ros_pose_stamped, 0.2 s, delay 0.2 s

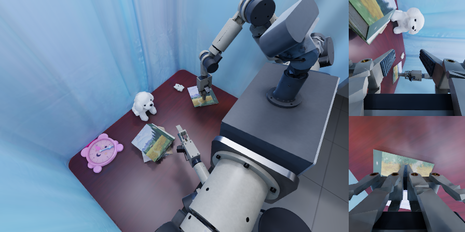R 338 -282 61, -14 -6 -99, 41 90 -12, 0. L 275 73 171, 85 -47 -26, 24 -9 97, 50. Camera 76 353 821, 35 -43 -83, -77 -64 0
right_pose: {position: {x: 0.3380, y: -0.2817, z: 0.0607}, orientation: {x: -0.215, y: -0.973, z: 0.047, w: 0.064}}
right_gripper: {position: 0.0000}
left_pose: {position: {x: 0.2753, y: 0.0725, z: 0.1713}, orientation: {x: 0.673, y: 0.418, z: 0.299, w: 0.532}}
left_gripper: {position: 0.0502}

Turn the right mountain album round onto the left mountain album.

right_pose: {position: {x: 0.3933, y: -0.3825, z: 0.0650}, orientation: {x: -0.514, y: -0.851, z: 0.112, w: 0.012}}
left_pose: {position: {x: 0.2753, y: 0.0724, z: 0.1715}, orientation: {x: 0.673, y: 0.418, z: 0.299, w: 0.532}}
left_gripper: {position: 0.0512}
